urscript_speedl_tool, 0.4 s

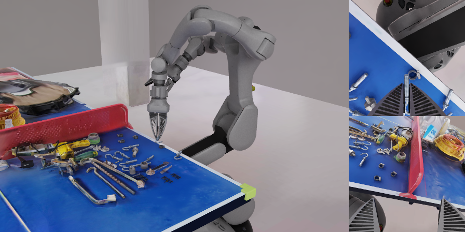R -110 599 2028, -69 66 -29, -62 -34 70, 119. L -77 734 1734, -3 98 -21, 99 0 -13, 8. Camera 795, 0 34 94, 100 0 0

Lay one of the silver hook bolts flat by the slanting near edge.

speedl(in_tool([0.000, 0.000, 0.000, 0.00, 0.00, 0.00]), a=5) # right
rq_move(2) # right
speedl(in_tool([0.061, -0.083, -0.014, 0.14, 0.01, 0.69]), a=5) # left
rq_move(255) # left
